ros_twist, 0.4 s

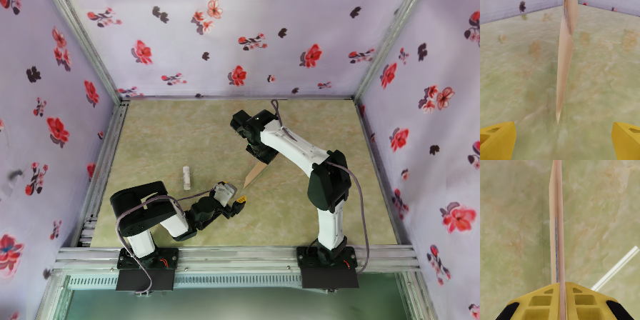R 323 -102 156, 23 -25 -94, -69 -72 2, 1. L 218 6 78, 70 -66 -27, -69 -73 0, 66. Camera -175 -1 960, 51 -1 -86, -1 -100 0

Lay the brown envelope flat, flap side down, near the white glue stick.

right_twist: {linear: {x: 0.000, y: 0.000, z: 0.000}, angular: {x: 0.00, y: 0.00, z: 0.00}}
right_gripper: {position: 0.000}
left_twist: {linear: {x: 0.012, y: -0.012, z: -0.001}, angular: {x: 0.01, y: 0.00, z: -0.01}}
left_gripper: {position: 0.066}
